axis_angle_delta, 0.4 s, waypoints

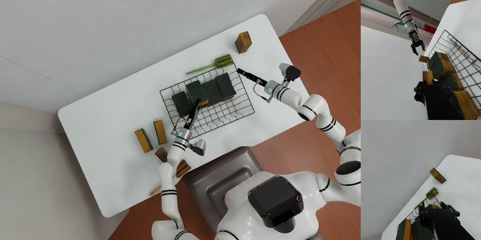R 453 -244 155, 75 20 -63, -42 -60 -68, 61. L 436 -8 148, 58 -78 -24, -33 5 -94, 24. Camera 329 139 1225, 7 -4 -100, -49 -87 0

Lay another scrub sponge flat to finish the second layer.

right position: 6.8 -6.5 -0.1; rotation: -0.88 0.25 0.41 26.7; gripper: 6.2
left position: 0.0 0.0 0.0; rotation: -0.77 0.05 -0.63 0.1; gripper: 1.7
